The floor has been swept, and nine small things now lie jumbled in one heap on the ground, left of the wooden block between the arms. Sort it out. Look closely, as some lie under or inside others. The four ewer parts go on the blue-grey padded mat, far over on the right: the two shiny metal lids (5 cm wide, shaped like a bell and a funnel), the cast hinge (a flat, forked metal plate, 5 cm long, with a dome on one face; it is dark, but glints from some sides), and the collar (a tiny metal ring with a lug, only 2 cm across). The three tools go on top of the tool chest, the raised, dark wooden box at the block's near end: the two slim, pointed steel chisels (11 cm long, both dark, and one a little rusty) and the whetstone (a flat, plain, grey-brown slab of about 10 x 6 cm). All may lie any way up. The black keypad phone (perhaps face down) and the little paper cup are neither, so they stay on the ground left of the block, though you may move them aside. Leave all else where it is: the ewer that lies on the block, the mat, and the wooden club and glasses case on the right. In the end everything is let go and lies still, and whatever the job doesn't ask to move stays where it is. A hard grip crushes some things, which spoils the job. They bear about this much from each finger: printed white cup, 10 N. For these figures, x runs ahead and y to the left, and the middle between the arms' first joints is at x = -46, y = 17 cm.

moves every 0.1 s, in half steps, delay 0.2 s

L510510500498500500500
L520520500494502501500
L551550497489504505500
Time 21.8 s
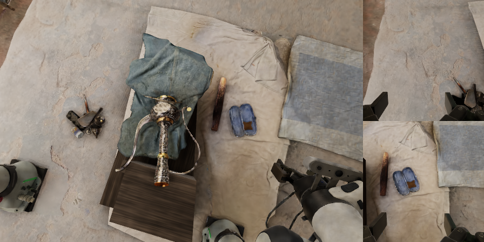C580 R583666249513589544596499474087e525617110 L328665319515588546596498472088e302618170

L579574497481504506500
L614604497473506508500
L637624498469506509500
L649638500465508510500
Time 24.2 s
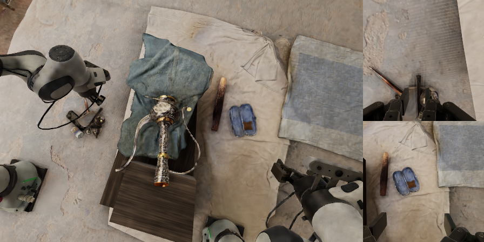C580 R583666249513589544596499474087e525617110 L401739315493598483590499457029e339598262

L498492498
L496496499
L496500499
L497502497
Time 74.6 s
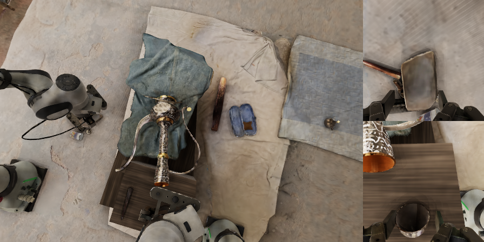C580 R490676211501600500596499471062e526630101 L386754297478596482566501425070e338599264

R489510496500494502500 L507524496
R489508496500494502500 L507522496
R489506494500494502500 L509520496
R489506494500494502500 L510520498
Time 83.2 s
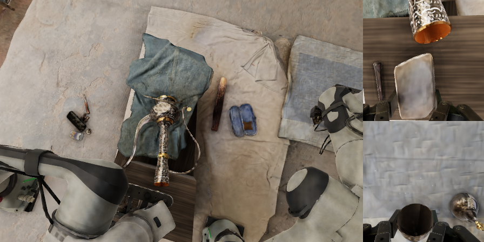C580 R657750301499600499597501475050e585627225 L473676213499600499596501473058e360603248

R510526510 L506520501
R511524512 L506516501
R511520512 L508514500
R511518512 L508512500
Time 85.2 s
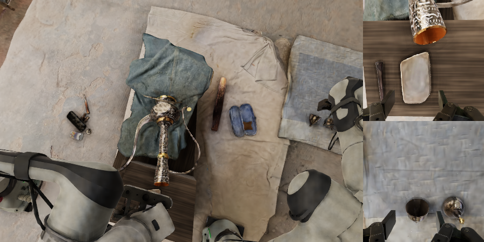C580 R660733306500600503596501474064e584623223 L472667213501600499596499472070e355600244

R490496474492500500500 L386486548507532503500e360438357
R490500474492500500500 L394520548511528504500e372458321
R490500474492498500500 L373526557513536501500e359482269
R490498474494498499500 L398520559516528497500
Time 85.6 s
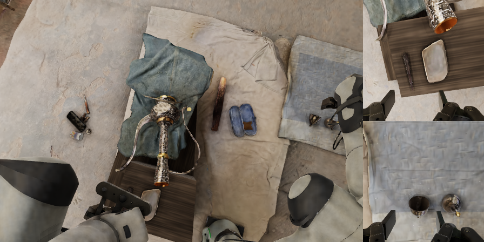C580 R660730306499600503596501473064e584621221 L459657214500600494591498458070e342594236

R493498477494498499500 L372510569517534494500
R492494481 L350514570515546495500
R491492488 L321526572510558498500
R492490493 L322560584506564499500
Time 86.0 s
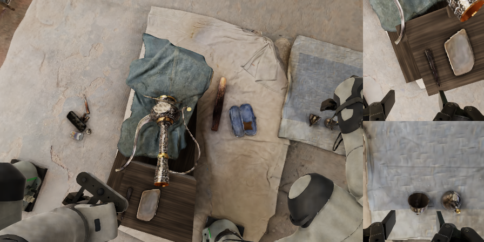C580 R659731303499600500597501474064e583620221 L441658221500600497580499440070e323593210

R495492497 L332592594502568500500
R498496498 L363632602500568502470
L392660606500566502470
L415678605500566502471
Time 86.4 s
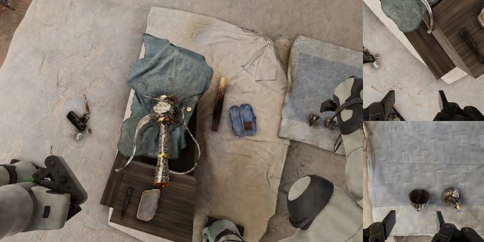C580 R658730302499600500597501474064e582619221 L417664235501600500555499417070e305597198

R502504502 L425682605501564504485
R503504503 L427680604501564506500
R503502503 L427676604504566507500
R503502503 L429676604504568509500
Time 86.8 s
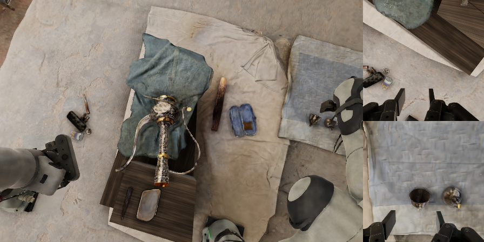C580 R658730302499600500597501474064e582619220 L407688252504600499527498404041e299598198

R503502503 L433678603503568512500
R503502503 L436680600501568512500
R503502503 L438680600499570513500
R503502503 L444668590499564513500
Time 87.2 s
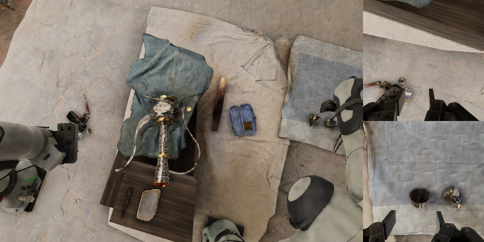C580 R658730302499600500597501474064e582619220 L398710269505600501497502400041e304594206

R503502503 L448656579497558513500
R503502503 L461624554497546513500
R503502503 L472596533497536513500
R503502503 L484564512496526511500
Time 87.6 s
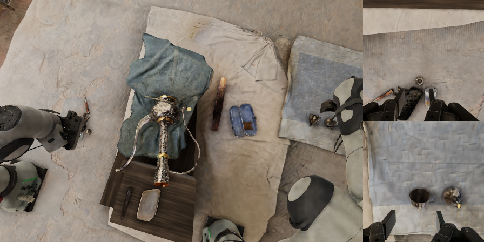C580 R658730302499600500597501474064e582619220 L390730283504600502472503404041e315590220

R503502503 L494538499498520509500
R503502503 L497524495498516509500
R503502503 L497518495498514509500
R503502503 L494520493498514509500
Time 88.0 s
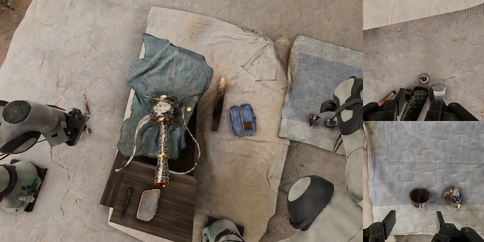C580 R658730302499600500597501474064e582619220 L389735286503600501466502406041e321589227

R503500503 L492522492498512509500
R503500503 L492520492497510507500
R503500503 L496518491497506505500
L499512494
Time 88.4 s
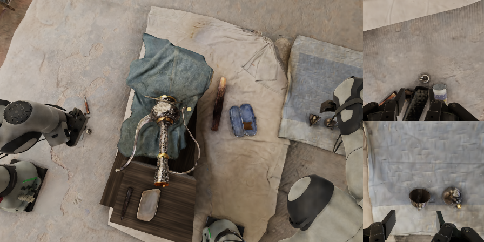C580 R658730302499600500597501474064e582619221 L388736285501600501462502407041e322589228

L502504500
hold
L500496502
hold
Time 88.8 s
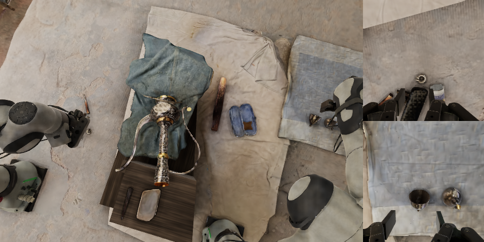C580 R658730303499600500597500474064e583619221 L388738285500600500461500408041e324589230

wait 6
L498512498500502500500
L496526499
L495556497500508500500
L493584497500512500500
L495596495498510500500
L498598492496508501500
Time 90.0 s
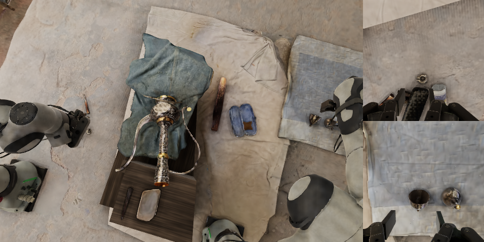C580 R659730302500600500597500474064e583619221 L387741285500600502457501410041e326590234

L504586491
L508572492
L510554498496496499500
L511544502498494498500
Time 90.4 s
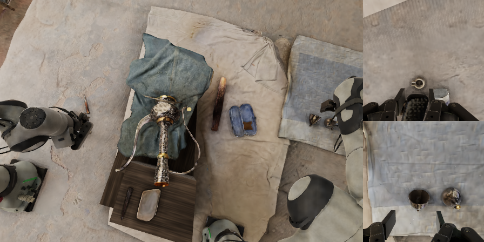C580 R659730302500600500597500474064e583619221 L386753284499600501452500412041e333592244

L509534504498494498500
L509530502500494498500
L508526498
L509524496
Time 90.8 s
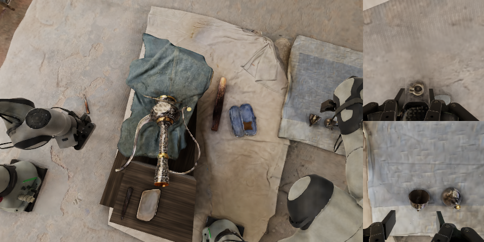C580 R659730302500600500597500474064e583619221 L386757285499600500453500412041e336594250

L509520494
L509518496
L509516496
L507514496
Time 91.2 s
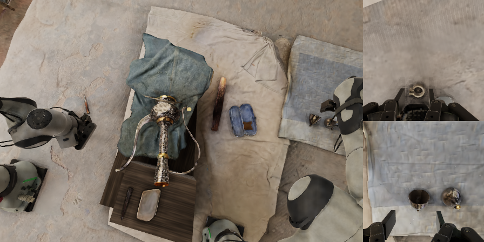C580 R659730302500600500597500474064e583619221 L386759285499600501453500412041e338595252

L507514496
L507514496
L507514496498496500460
L505510497498498500460
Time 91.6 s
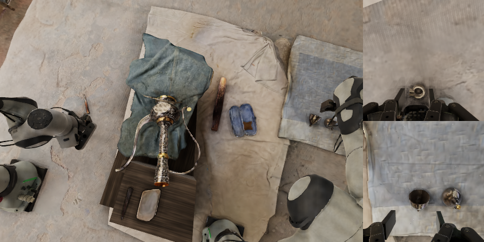C580 R658730303499600500597500474064e583619221 L386759285500600501454501411041e338595253

L504506499498498500461
L500502502500500500475
L500488502500500500476
L500476502500500500476
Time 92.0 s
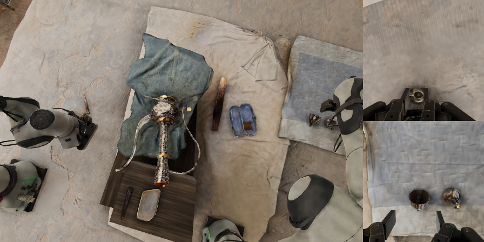C580 R658730303499600500597500474064e583619221 L387760284499600500454500411025e339596254

L500450502
L498424500
L493378497
L489340494
L497314468506502501490
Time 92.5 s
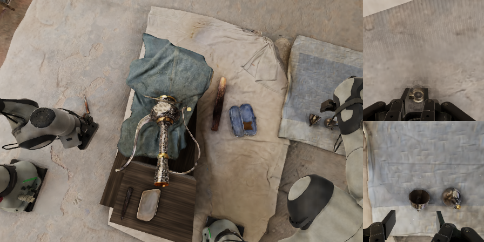C580 R658730303499600500597500474064e583619221 L390756283500600497456498410025e336594247

L509304439506500501490
L523308409506498499490
L531318391505498497490
L536330386503494495490
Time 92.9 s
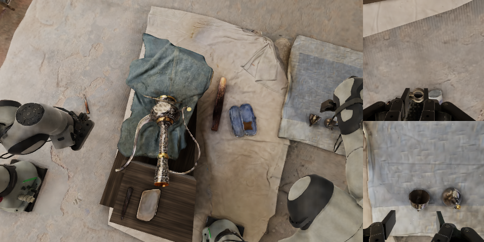C580 R658730303499600500597500474064e583619221 L393731278498600498456497410025e321590225

L538336385503492495490
L541340387501492496490
L543342388499492496490
L544344386497492497490
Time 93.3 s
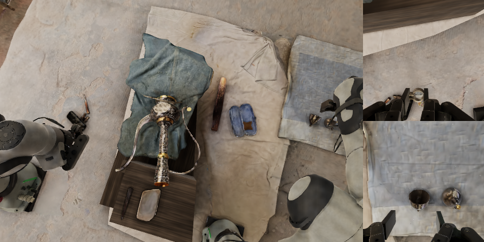C580 R658730303499600500597500474064e583619221 L401707263498600501459500409025e305593207

L546346383497494497490
L549348381498494498490
L553350380496494499490
L574364379496494499490
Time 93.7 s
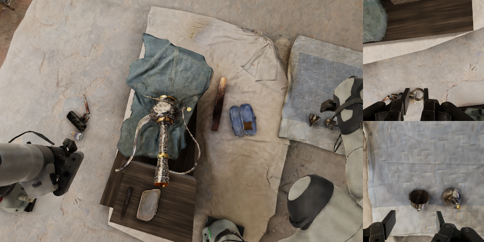C580 R658730303499600500597500474064e583619221 L409684248499600502463502407025e299596202

L593376381494494499490
L625410388492494500490
L650440399488494503490
L673474419487496507490
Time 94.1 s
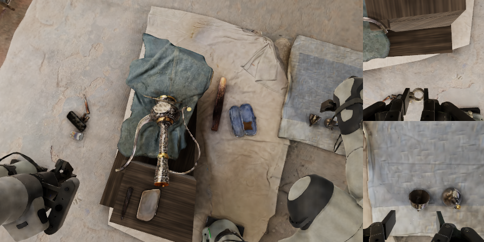C580 R658730303499600500597500474064e583619221 L421663232502600506467506406025e303595203

L684494435488496509490
L694504443488496509490
L700504442485498505490
L701502435482498504490
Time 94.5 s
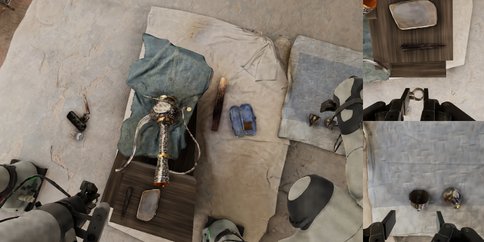C580 R658730303499600500597500474064e583619221 L445661223501600507471508405025e324592216

L698500432480496504490
L674502433481496506490
L654504435481496508490
L608498452487498507490
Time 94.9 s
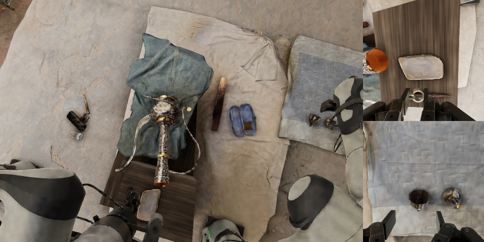C580 R658730303499600500597500474064e583619221 L474662216503600506473506404025e353599237

L572486466491498506490
L533472481493500504490
L508462490
L493462497
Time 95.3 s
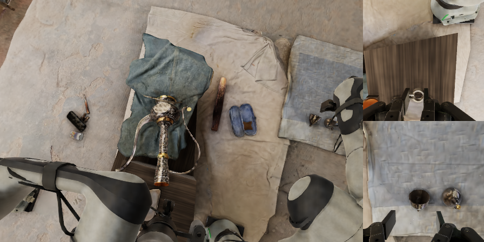C580 R658730303499600500597500474064e583619221 L490667210500600501476501403025e374613240

L487468499
L485474497
L485480495
L486482493500506502490
